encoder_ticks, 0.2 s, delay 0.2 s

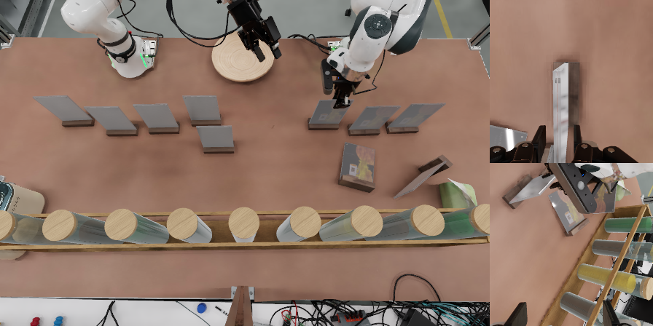R joints 58 -4 6 -118 -31 155 -48, 322 87 437, 49 51 -71, 49 51 71, 74. L joints -18 -28 -13 -164 -7 136 65, 300 363 179, 0 1 -100, -100 -1 0, 31. Camera 874 19 1046, -35 0 -94, -1 100 0
2703,2003,2113,700,1694,3811,1497,74,1843,1726,1898,188,1972,3595,2789,31

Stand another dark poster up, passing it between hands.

2703,2005,2113,703,1693,3809,1497,75,1849,1708,1944,267,2002,3504,2818,74
